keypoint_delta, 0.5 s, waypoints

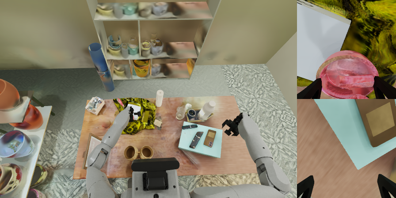R 671 1230 403, -9 98 -15, -66 5 75, 88. L -163 1343 567, -5 99 10, 12 11 -99, 70. Camera 1452, 1 87 50, 100 -1 0

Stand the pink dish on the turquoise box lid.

R500500500503500497497500503 L717469482503499525578499476
